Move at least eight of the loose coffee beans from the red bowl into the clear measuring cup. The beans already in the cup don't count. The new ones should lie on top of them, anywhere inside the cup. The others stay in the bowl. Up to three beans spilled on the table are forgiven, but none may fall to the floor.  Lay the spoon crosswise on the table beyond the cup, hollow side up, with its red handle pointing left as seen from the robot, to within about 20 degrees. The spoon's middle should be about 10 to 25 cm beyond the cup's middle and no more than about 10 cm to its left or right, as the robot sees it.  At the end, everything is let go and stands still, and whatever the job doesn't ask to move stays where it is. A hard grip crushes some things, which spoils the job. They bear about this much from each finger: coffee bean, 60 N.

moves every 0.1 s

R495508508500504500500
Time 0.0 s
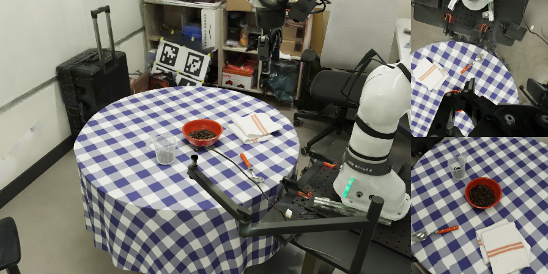C533 R549604488511599497459502409083e655542454

R491516516501509500500
R482531532501517501500
R475543545502523501500
R470555556502528501500
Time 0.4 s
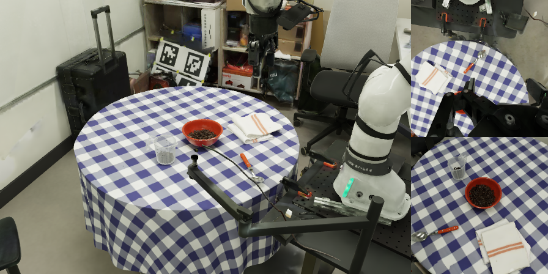C533 R544612495509600496445502416083e650540455

R467561562502531500500
R465564565503532500500
R463564565503533500500
R462564564503533500500
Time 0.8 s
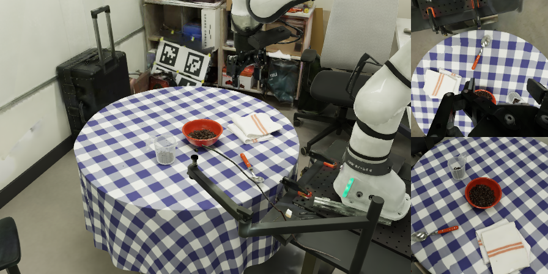C533 R535630514506600495421502438083e634535462

R462563564503533500500
R461562564503533500500
R459561565503533500500
R457561566503533500500
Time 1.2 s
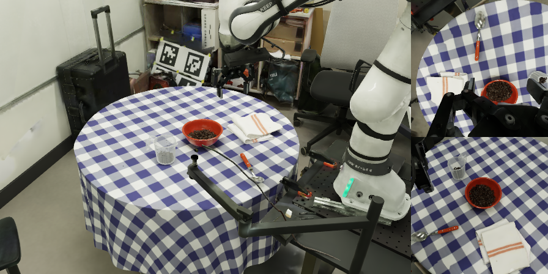C533 R526649531504600496405502468083e617534477

R456561566502533500500
R455562566502533500500
R455563567502534501500
R457561566502532501500
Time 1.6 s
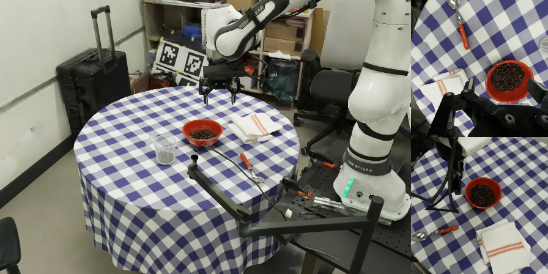C533 R516667549502600497400502501083e600539495

R459559564502531501500
R463552558502527501500
R465546553502525501500
R469538544503521500500
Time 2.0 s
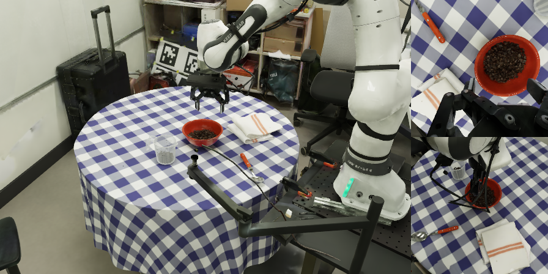C533 R507682564500600497404501528083e588550510

R472532538503518500500
R477524531503513500500
R481519526503511500500
R487511519503507500500
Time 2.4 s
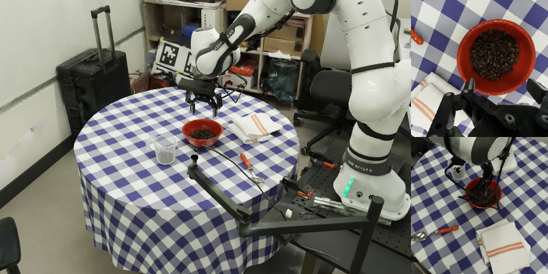C533 R502690571500600497409501541083e581558515

R491505513503504500500
R494501509502502500500
R495499507
R497499506
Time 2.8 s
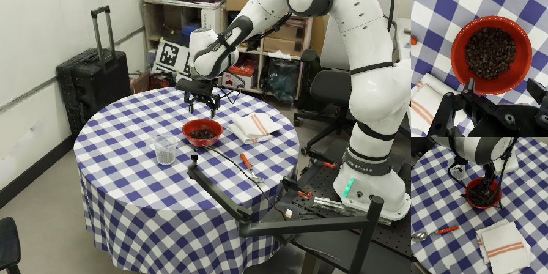C533 R501691573500600498410500543083e580559516

R498499505
R499500504
R499501503
R499501502
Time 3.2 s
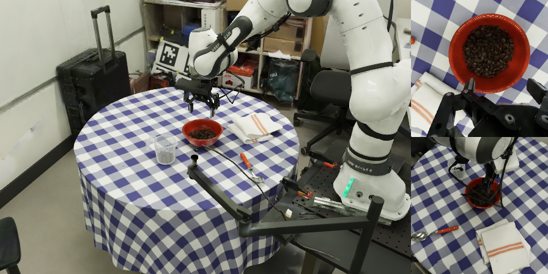C533 R500691574500600499410500544083e580560516

hold
hold
hold
hold
hold
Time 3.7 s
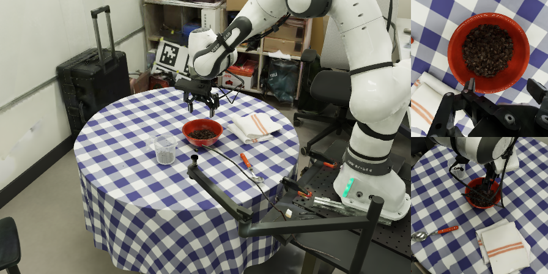C533 R500691574500600499410500544083e579560516

R505504493500496500466
R510509486500493500466
R516518477500487500468
R521525470500482501478
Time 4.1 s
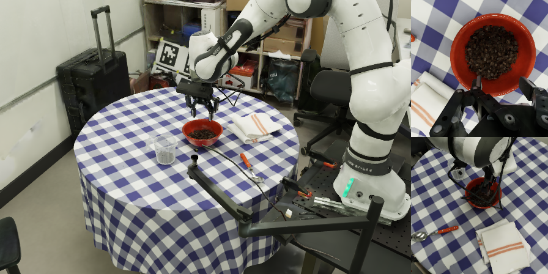C533 R502694572501600500408501538059e579560516

R521529471500482501486
R519529474499484501495
R514526482499489501500
R508525488499493502500
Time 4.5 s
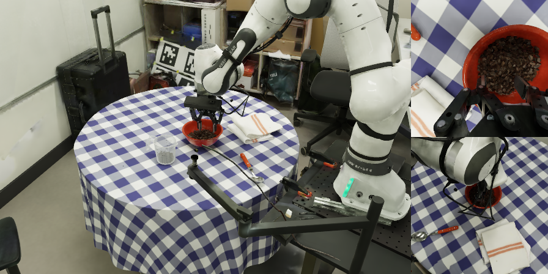C533 R506703566501600500404501526049e578561517

R505522493499496502500
R503519495500497501500
R503514497500497501500
R503510499
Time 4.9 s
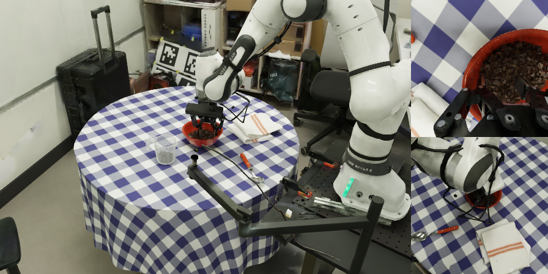C533 R507709564501600500403501525049e577563518

R502505499
R502502500
hold
hold
hold
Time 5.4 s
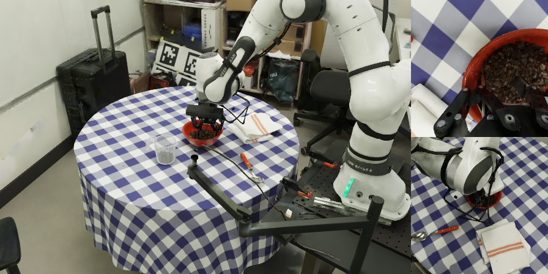C533 R507710564500600500403500525049e577564518

hold
R502500499
R502500498
R502500498
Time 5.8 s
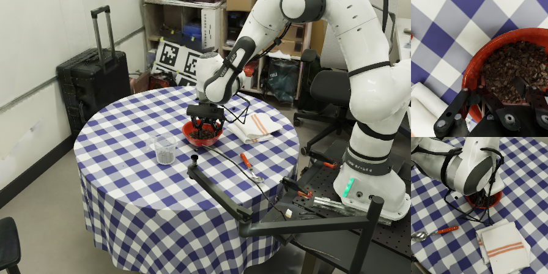C533 R507710565500600500403500523049e577564518

R502499498
R502499498
R502499498
R502499498
R502499498499500500460
R502499498499500500460
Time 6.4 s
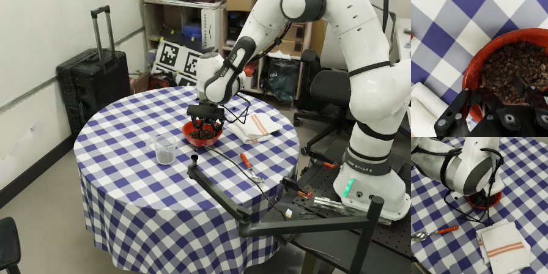C533 R507710564500600500403500523043e577564518

R501499499499501500460
R500500499499501500462
R499501500499501500470
R498502500499501500479
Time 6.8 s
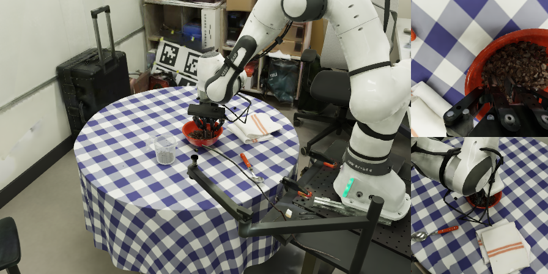C533 R507709564500600500403500523015e577563518

R498502500499501500485
R498502499499501500485
R498493499499500500485
R498484500
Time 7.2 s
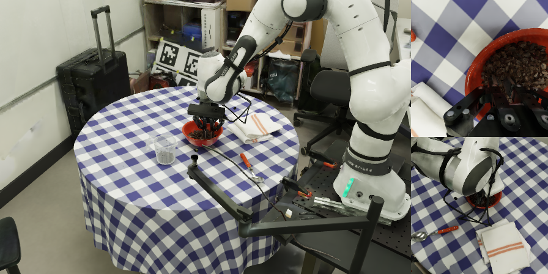C533 R507709564499600500403499523014e578563518

R498465500
R499447500
R491433493
R484427484
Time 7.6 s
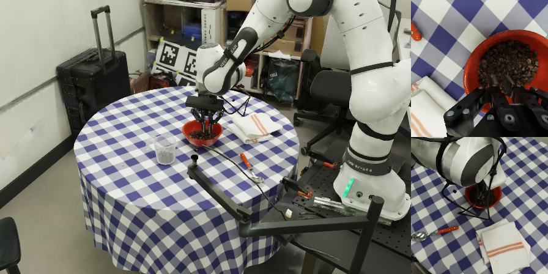C533 R505699564498600500403499523014e580559515

R471439470
R461455461
R452474455
R447487454
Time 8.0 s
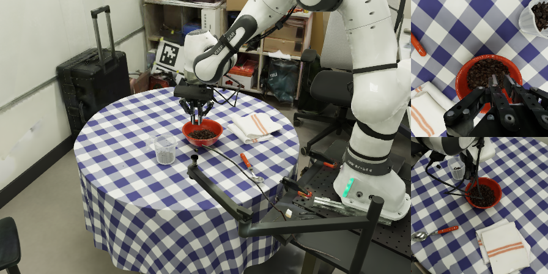C533 R494686553498600499402498521014e581554508

R447494458500502498490
R448498463500503498490
R453500471501503498490
R457501476501503498490
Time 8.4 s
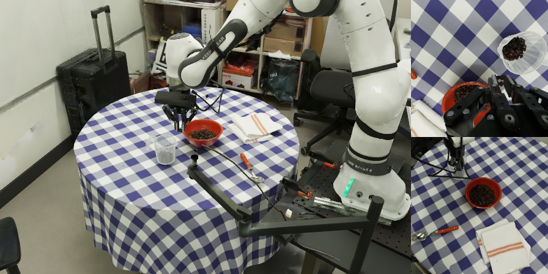C533 R480686539498600499402498521014e575557504

R463500482501502498490
R468499487501502498490
R475498492502502498490
R480498496502502498490
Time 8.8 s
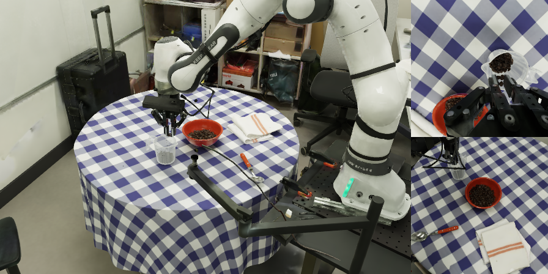C533 R472686533498600498402498522014e570560503

R487497500502502498490
R492497503502502497490
R495496504502502497490
R496496505502502498490
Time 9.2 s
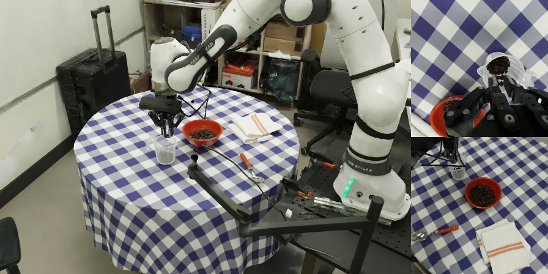C533 R470687532498600498402499522014e569561503

R496496504502502498490
R497496504502502498490
R497497504502501498490
R498498503
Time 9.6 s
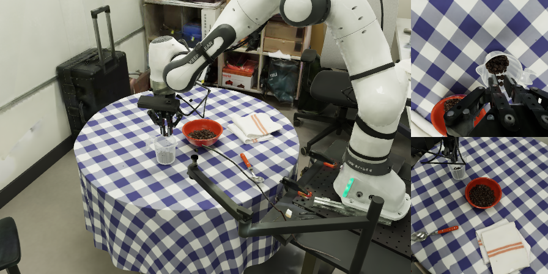C533 R469686533499600498403500523014e568562503

R499500502
hold
hold
hold
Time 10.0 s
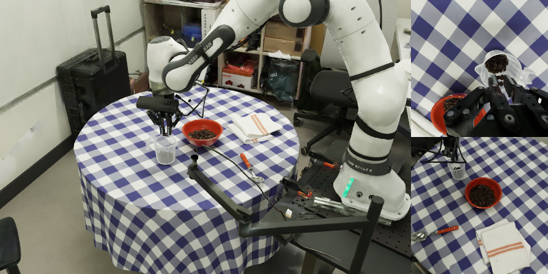C533 R469686533500600499403500523014e568562503

hold
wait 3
R499508500
R498516500
R497528500
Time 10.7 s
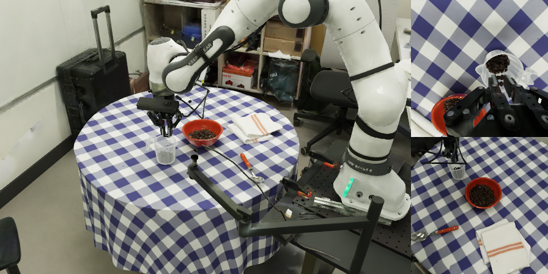C533 R469688533501600499403501523014e567563503

R494537500
R491538501
R489536501
R489527502501500503490
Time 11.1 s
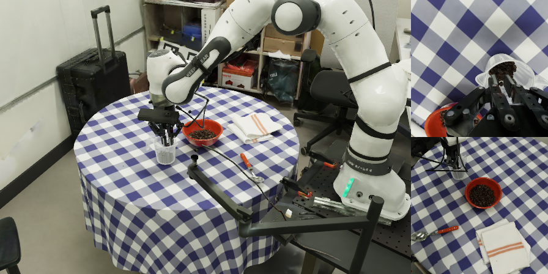C533 R470698533503600499403503523014e564568504

R489519502501501503490
R490510502501501503490
R491505502501501503490
R493502502501500503490
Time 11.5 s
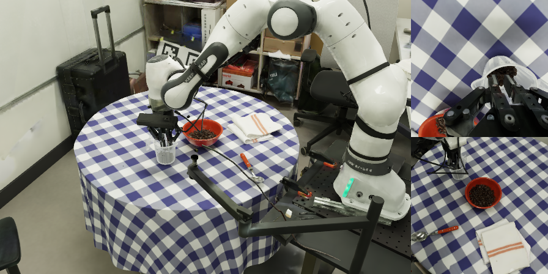C533 R468701533503600499403503523014e562571505

R494501502501500503490
R495502502501500503490
R495502502500500503490
R496502501
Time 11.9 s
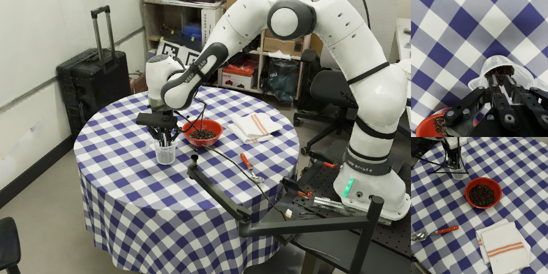C533 R468701533501600500403501523014e562571505

R498502500
hold
hold
hold
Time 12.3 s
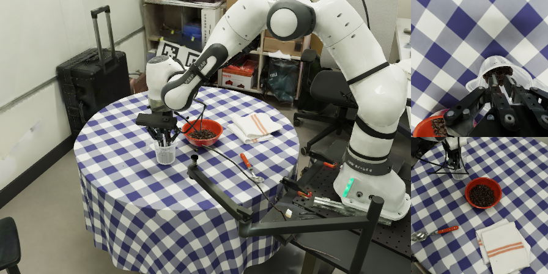C533 R467702533500600500403500523014e561571505

hold
hold
R501499499500500500514
R501499499500500500507
R501489499500500500507
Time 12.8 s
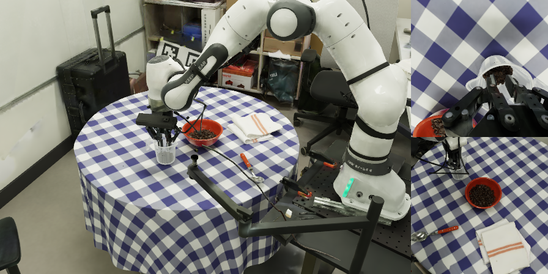C533 R467702533500600500403500523020e561571505

R501479499
R502459500
R504441500
R524443511499503499500
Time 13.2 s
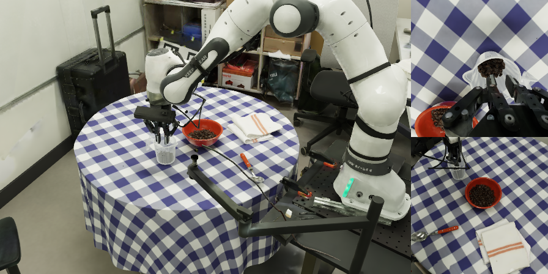C533 R465693535498600502403497523020e564567504

R543450521498506498500
R561473531497508497500
R571491537497509497500
R571506536497508497500
